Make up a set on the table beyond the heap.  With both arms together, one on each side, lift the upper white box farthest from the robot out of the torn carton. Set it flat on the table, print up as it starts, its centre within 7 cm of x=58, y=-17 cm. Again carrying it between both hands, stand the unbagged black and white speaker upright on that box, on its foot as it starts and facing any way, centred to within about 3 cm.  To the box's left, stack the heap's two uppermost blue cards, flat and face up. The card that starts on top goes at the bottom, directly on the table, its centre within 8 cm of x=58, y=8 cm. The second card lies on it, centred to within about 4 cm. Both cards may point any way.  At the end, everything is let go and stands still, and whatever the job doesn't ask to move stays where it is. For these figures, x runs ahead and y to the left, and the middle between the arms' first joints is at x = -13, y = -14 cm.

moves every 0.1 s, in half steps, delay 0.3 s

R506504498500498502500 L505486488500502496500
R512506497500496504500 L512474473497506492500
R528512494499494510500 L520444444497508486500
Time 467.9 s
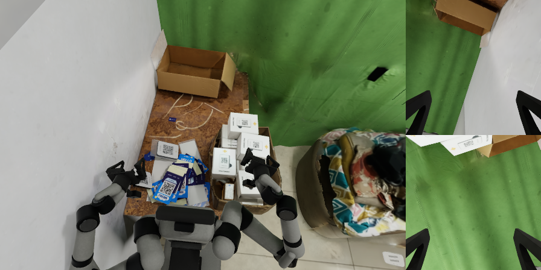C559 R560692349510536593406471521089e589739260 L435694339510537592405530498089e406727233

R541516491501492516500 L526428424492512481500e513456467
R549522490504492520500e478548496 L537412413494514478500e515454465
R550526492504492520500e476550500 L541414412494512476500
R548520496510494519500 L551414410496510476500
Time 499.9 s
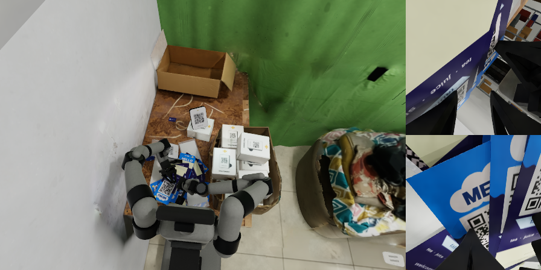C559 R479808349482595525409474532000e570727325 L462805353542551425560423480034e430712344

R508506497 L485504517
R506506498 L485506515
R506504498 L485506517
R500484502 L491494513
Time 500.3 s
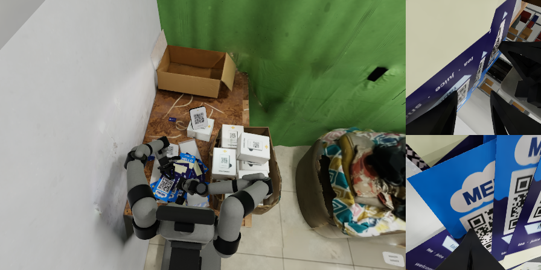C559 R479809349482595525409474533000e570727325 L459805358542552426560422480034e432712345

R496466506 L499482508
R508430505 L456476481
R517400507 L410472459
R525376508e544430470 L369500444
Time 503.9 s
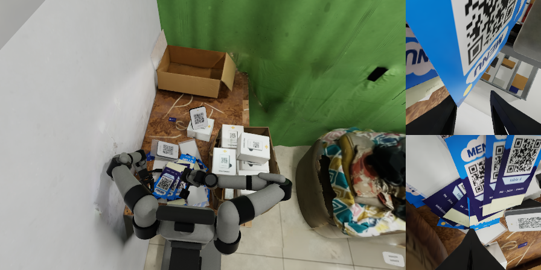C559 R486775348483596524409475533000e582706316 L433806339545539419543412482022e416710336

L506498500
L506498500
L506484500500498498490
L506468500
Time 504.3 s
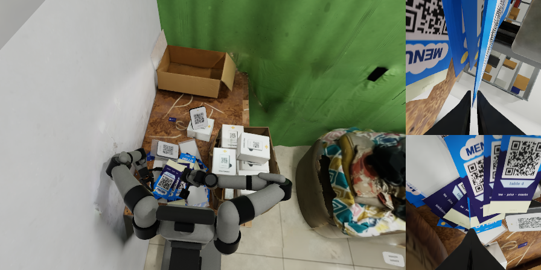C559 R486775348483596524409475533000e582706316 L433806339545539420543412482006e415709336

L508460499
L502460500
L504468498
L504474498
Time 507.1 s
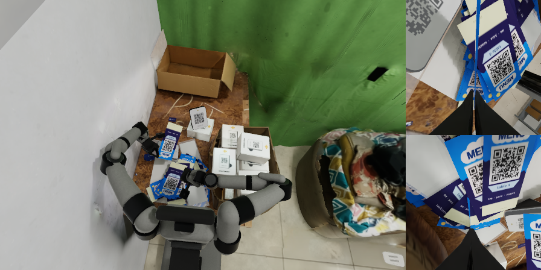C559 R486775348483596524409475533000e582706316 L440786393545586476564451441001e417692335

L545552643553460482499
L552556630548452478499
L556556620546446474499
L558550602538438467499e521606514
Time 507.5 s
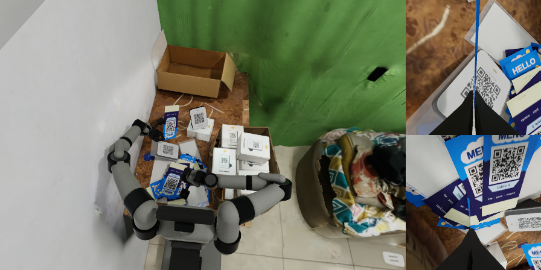C559 R486775348483596524409475533000e582706316 L446791425552582523575469442001e419704339

L557546588531432459499
L547540566518432452499
L550534548508434447499
L537522539499434442499
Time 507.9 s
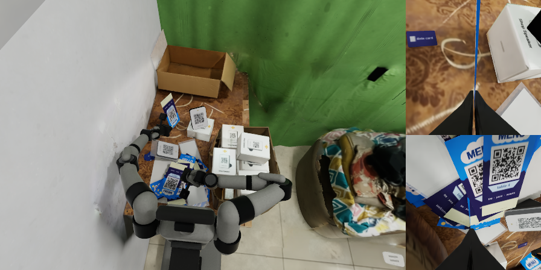C559 R486775348483596524409475533000e582706316 L455798448546557568588465469001e424721343

L533512534495436438499
L530508526487442435499
L528506520479448433499
L523504512473454432499
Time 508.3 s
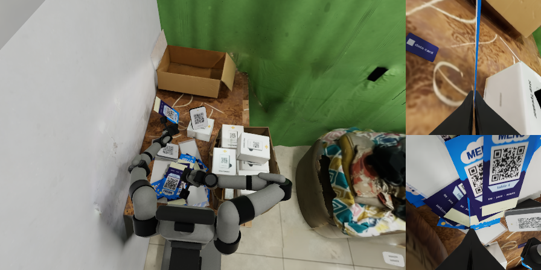C559 R486775348483596524409475533000e582706316 L462802457529540587573432507001e432736344

L523500508468458428499
L528498496466466428499
L537492485464472427499e505546484
L533504483473484442499e511548481
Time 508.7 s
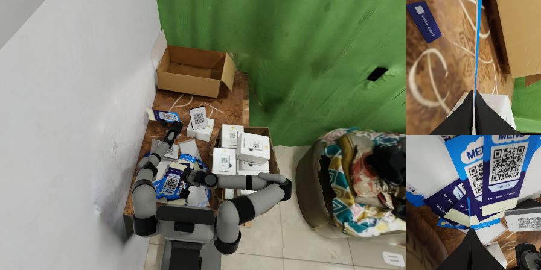C559 R486775348483596524409475533000e582706316 L465803460518545587525412541001e438742344

L521524484481490459499
L517544483488500479499
L513542489497504490499
L503536492502502496514e524516496
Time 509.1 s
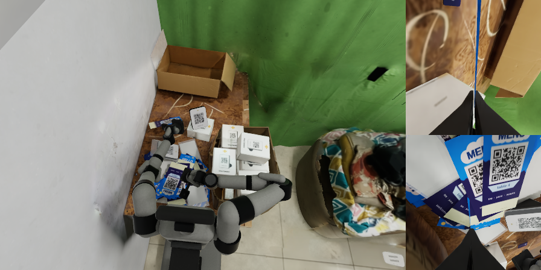C559 R486775348483596524409475533000e582706316 L470802458526552581483420557001e440747343

L507528491502502498505e521526490
L515538483500502498505
L520544478
L511540483500500500505
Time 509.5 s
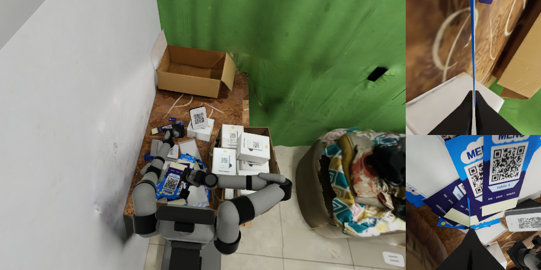C559 R486775348483596524409475533000e582706316 L470809457529552580480421558008e443749342

L507538487500502500505
L509526485500508500507
L509508485500510500506e499518490
L509490489504514500508e491524483
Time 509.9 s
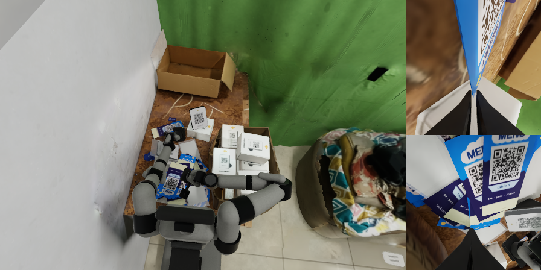C559 R486775348483596524409475533000e582706316 L473818452531553579481422560007e445752341

L507498481502516500506
L498510480498512500505
L495508486498508500500
L502502494
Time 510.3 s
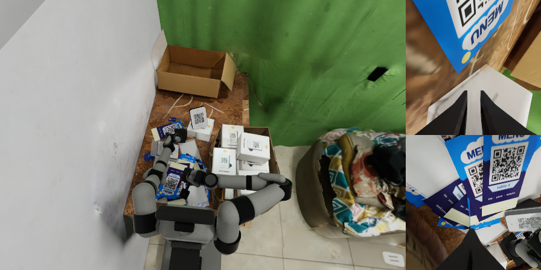C559 R486775348483596524409475533000e582706316 L476817450539551577486421560016e444753340

L502502496
hold
hold
L500504498
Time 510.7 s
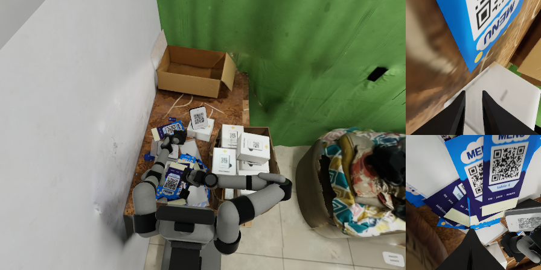C559 R486775348483596524409475533000e582706316 L475818448541552575488422561017e443755339

L500504498
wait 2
R496506504 L498494500505508508500
R494510506500498498500 L496488502507516513500
R487520509502496494500 L488470505516532529500
R481530516501494492500e467500537 L481448514527544540500
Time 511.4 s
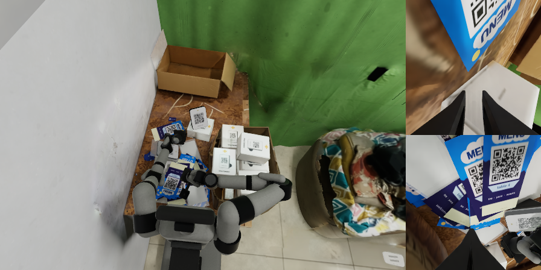C559 R486775348483596524409475533000e581706317 L475818448542552574490421561017e442754339

R475534516501492492500e461502541 L473442508530552546500
R475530518501492492500 L470444502528554548500
R471528516502492496500 L469452490524558548500e462426521
R477530512502492496500 L474456480522560546500e467424519
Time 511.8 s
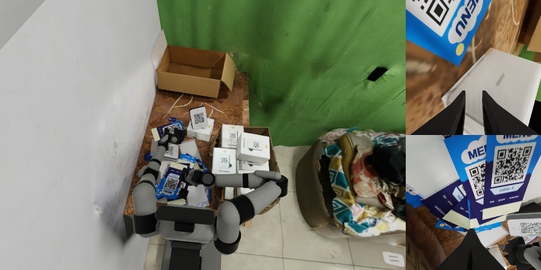C559 R485781350488597522407481531000e577707321 L474811448550553568526416547017e437747342

R481528508502490494500 L476456470515562543500
R482530503502490494500 L475462460511562541500
R484528501502490496500 L490470445505566538506
R486528501502490496500 L497478432501568534506
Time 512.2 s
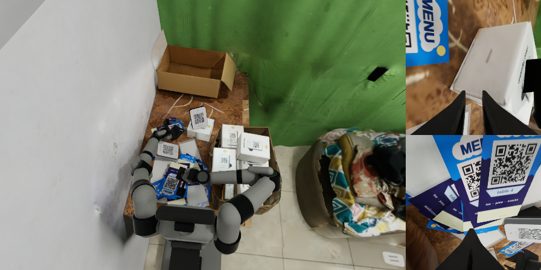C559 R481785354490596524405483527000e572709326 L470805442558564551567427516017e431735345

R488524499504490498500 L499482416492570531506
R488524497504490500500 L501482406486570529500
R489522493504490502500 L501480392476566524505
R488520495506488504500 L505478381470562520500
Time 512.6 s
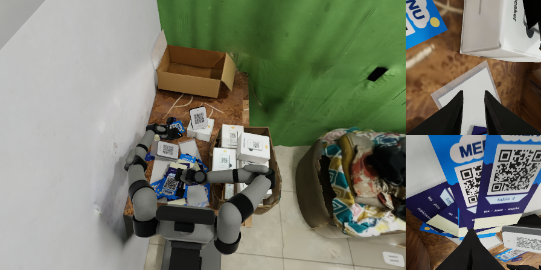C559 R479790355492596525403486521000e569712328 L469802427558578521581446479023e427725346

R491518489506488504500 L500480370461554513505
R493516489506488504500 L499480362454548506500
R495514486504488506500 L491482360448534500500
R495514486506490506500 L491482360444522496500
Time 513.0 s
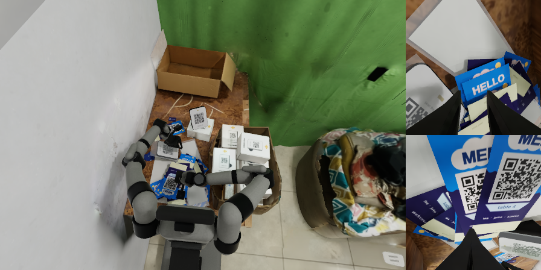C559 R478794354490595528402485515000e568713329 L470800401547586478573449455028e428717346

R497514484506490506500 L491486366441510493500
R499516484504492506500 L492490368441502493500
R499510492504494506500 L495494406458498495500e510492497
R497508492502496504500 L497494438472498496500e514492501
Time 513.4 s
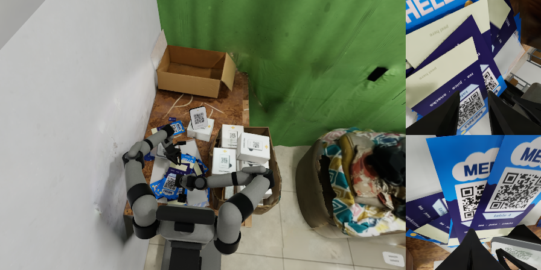C559 R478796350485594531402483506000e569713328 L468798371542567438564430468029e429712345

R498504496 L505490484490500495500
R496502498 L510490503
L506496506
L504496504
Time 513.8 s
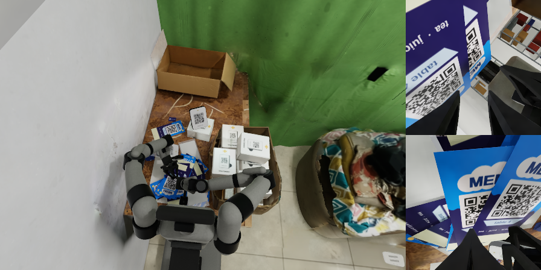C559 R478798349483593532402481504000e569714328 L467798356543549425563423486029e429712344

L502498504
L502498504
L502498504
hold
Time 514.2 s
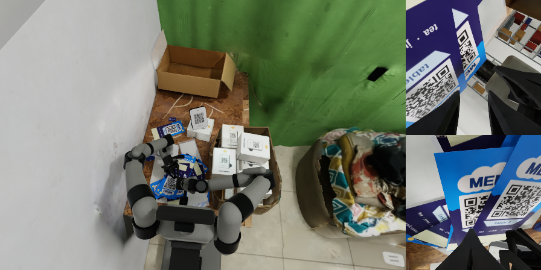C559 R478798349483593532402481503000e569714328 L467798356544549425562423486029e430712345

hold
hold
hold
R498530502 L500522500502496502500
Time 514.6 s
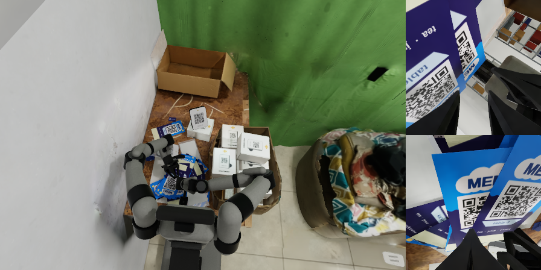C559 R477798349482593532402480503000e569715328 L467798356544549425562423485029e430713345

R498562502 L502546502502492502500
R500560500 L502546496500494500500
R494532496 L501534492
R498516496 L500516496
R503514492 L494510496e506496502
R508512493 L482506497e504490500
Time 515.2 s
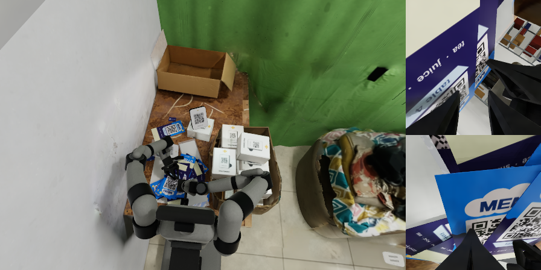C559 R478808349482593531402480504000e568720328 L467805356546550426562423487029e430716345

R508510495 L472506498
R506506500 L466504501
R506506500 L462506499
R504506500 L456506499
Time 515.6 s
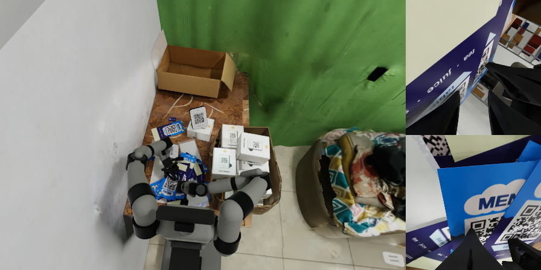C559 R477808348481593532402479503000e567721328 L466806356547550427561422486029e431716345

R504506500 L456506499
R506506500 L456506499
R506504500 L456506499
R500484504 L468492501
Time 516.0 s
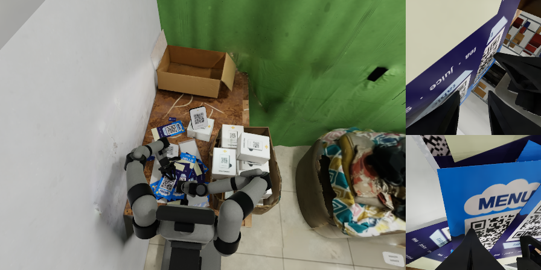C559 R477809348481593532402479503000e567721328 L460806357547549427561422486029e430715344

R495464508 L482478501
R502430506e525466486 L453470486502500506500
R517402507e540446475 L419470464503500508500
R532386501 L380500451503498514500
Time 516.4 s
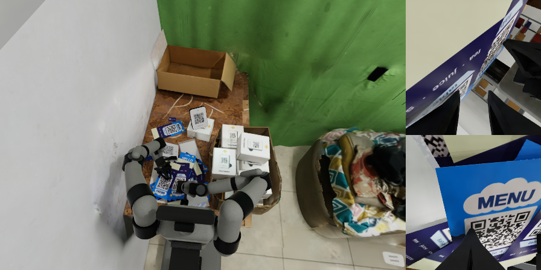C559 R478808348482593531402480504000e569719327 L455804357546551427562423486029e426712342

R538376503 L372524452503496514500
R529382506 L402536458503498510500
R527402506 L427540464501500508500
R516446503 L464526479e498508496
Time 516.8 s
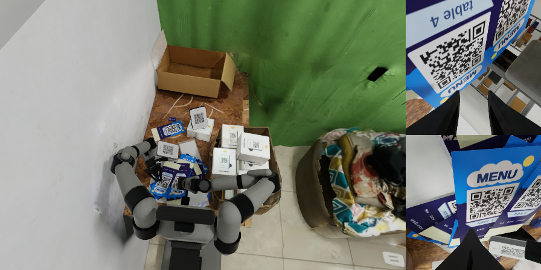C559 R481787348481593530402479504000e575709323 L436802351543555428567427484029e418707338

R508478497 L485512489e504502502
R502494498
R502494498 L504500506
R500494498 L504500502
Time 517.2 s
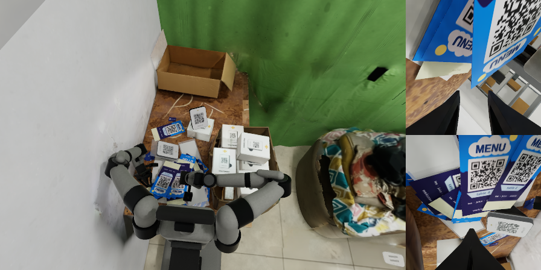C559 R484775349481593532402479504000e579699317 L426808344540556427570430485029e414708336

R500494498
R498496496
R500498496
hold
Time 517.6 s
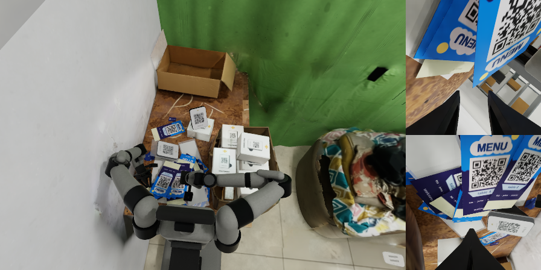C559 R484775349482593532402480504000e579699317 L426808345540556428569430484029e415708336

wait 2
L502506504500500498500
L506514506498500494500
L513514493497500488500
L520514472493502485500
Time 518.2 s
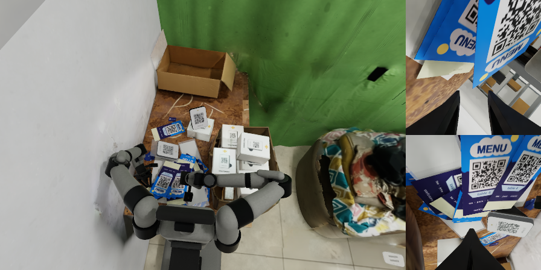C559 R484775349482593532402480503000e579699317 L427808346541557428569430484029e415709336

L524508468492502481500
L523504466490500475500
L520500472490500471500
L514498475490500471500
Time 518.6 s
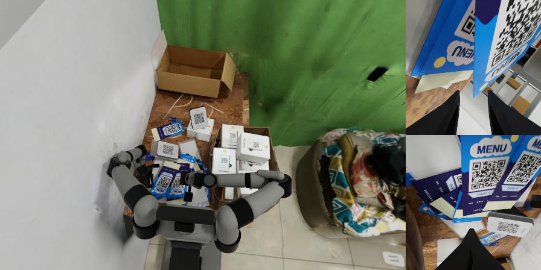C559 R484775348482593532402480503000e579699317 L430810344544552427562424484029e415711336

L507480485493500483500
L498462494
L496468498498500500478
L498486498498500500478
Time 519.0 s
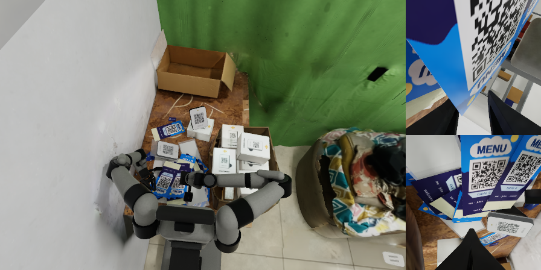C559 R484775348482593532402480503000e579699317 L435809340553538424547412489029e414713335

L497498490496500500488
L497500490
L497502490
L497502490
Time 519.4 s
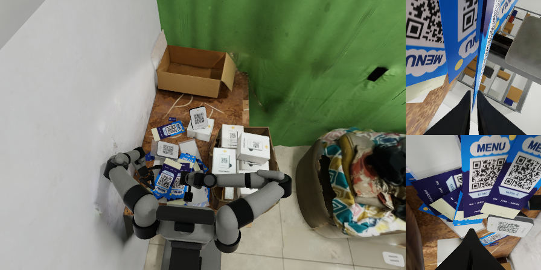C559 R484775348482593532402480503000e579699317 L434805341553539425547413488006e413710335

L497486490498500502494
L502470494498500502494
L504462498500500500495
L506462504
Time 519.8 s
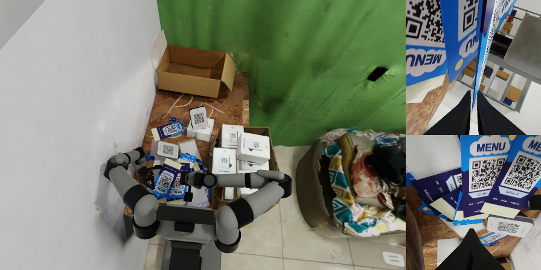C559 R484775348482593532402480503000e579699317 L435804340553538424547412489005e412709334

L508468501e506468498
L508472501e508472499
L505460514505502510500
L510446525509502515500
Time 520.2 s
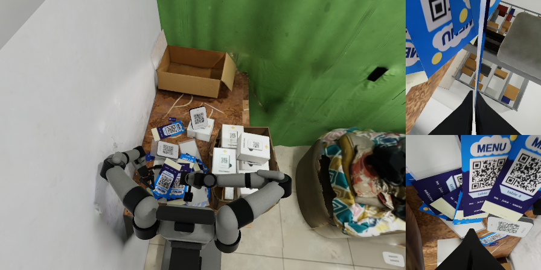C559 R484775348482593532402480503000e579699317 L436797339554537424547412491001e412703333

L504444528511502517499
L502454520509502515499
L499474512505500508499
L498490506
